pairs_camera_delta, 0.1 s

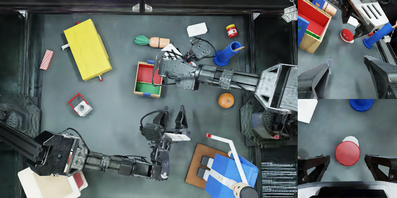R 128 -118 808, 40 -15 91, 50 86 -8, 64. L 87 33 764, 23 -90 38, 80 -5 -60, 55. Camera 835, 4 -11 -99

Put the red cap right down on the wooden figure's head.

R: position x=+6 y=-2 z=+13 rotation rx=+0.0 ry=+0.1 rz=+0.1 grip=+1 | L: position x=+0 y=+0 z=+0 rotation rx=+0.0 ry=+0.1 rz=+0.0 grip=+1
